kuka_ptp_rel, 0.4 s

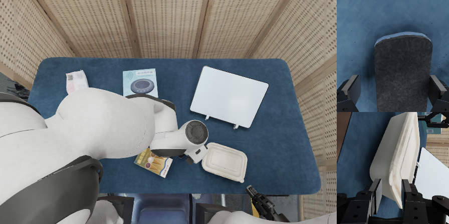R joints -38 30 -47 -166 65 92 30, 151 -340 64, 78 54 -31, 26 17 95, 22. L joints -14 18 -26 -145 42 157 11, 323 -46 26, 9 10 -99, -72 70 0, 69. Camera 145 -5 847, 38 2 -93, 8 -100 1

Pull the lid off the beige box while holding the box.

R: PTP_REL {A1 0.14, A2 0.09, A3 -0.11, A4 0.01, A5 0.02, A6 -0.07, A7 -0.05}
L: PTP_REL {A1 9.98, A2 -3.12, A3 -9.88, A4 -0.56, A5 -18.57, A6 -1.48, A7 18.93}
L: GRIP(68.7)
